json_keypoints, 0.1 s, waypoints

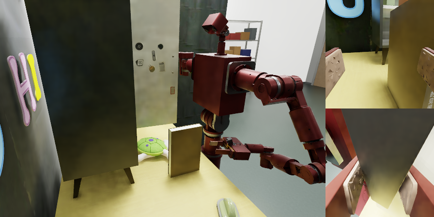R 207 -212 533, -41 79 -45, 89 46 0, 27. L 164 252 182, 97 -21 12, -22 -98 1, 67. Camera 680 926 677, -32 -88 -34, -94 34 0
{"right": {"points": [255.8, -306.9, 587.3, 186.1, -222.4, 533.0, 228.1, -200.9, 533.1]}, "left": {"points": [47.5, 277.7, 168.2, 154.5, 209.7, 182.5, 173.3, 294.6, 181.9]}}

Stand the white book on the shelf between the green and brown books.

{"right": {"points": [256.6, -307.4, 587.5, 198.3, -217.1, 533.3, 216.0, -207.9, 533.2]}, "left": {"points": [30.7, 248.8, 157.0, 139.1, 182.0, 165.7, 156.8, 267.4, 164.7]}}
